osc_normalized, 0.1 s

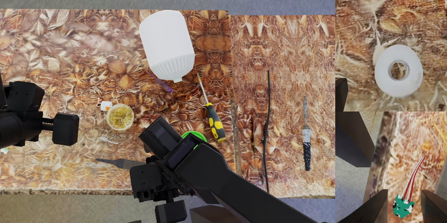R 214 -6 34, -1 45 -89, 100 0 -1, 21. L 389 195 99, 39 -15 -91, -34 -94 1, 74. Camera 172 -36 636, 33 -7 -94, -20 -98 0

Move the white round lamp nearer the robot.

[0.084, -0.055, 0.072, 0.033, -0.029, -0.159, -0.01, 0.000, 0.000, 0.000, 0.000, 0.000, 0.000, -0.72]
